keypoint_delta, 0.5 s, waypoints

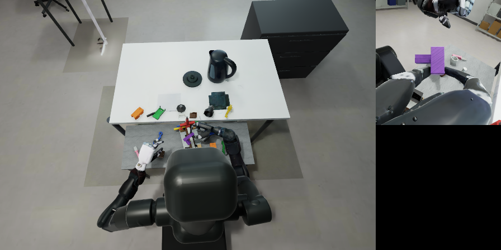R 6 955 353, -82 33 -47, -56 -26 79, 16, tips 0 101 166, -2 142 180, -10 98 117, -31 99 119, -48 100 120. L -161 934 280, 62 47 63, 17 -86 48, 43, tips -8 107 159, -6 173 168, 8 110 110, 33 113 109, 41 114 111. Camera 1092, -1 92 40, 100 2 0

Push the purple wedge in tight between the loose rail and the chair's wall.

R500500500491496512509504488t500500500i500500500 L588500502490526496458514516t500501500i500501500
